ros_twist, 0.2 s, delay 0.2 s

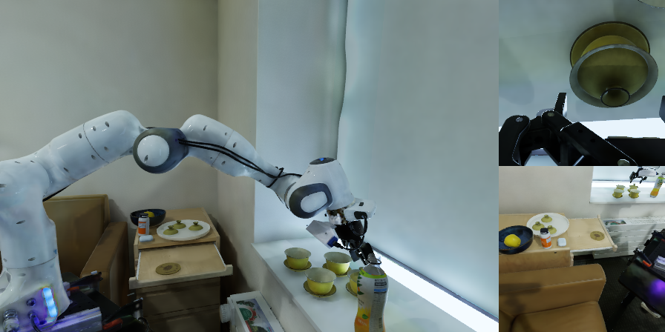R 630 -601 153, 28 -27 -92, 68 73 0, 85. Camera -204 -847 558, 77 62 -13, 62 -78 -1

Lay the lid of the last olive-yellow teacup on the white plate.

twist: {linear: {x: 0.004, y: -0.001, z: -0.014}, angular: {x: 0.00, y: 0.00, z: 0.00}}
gripper: {position: 0.085}
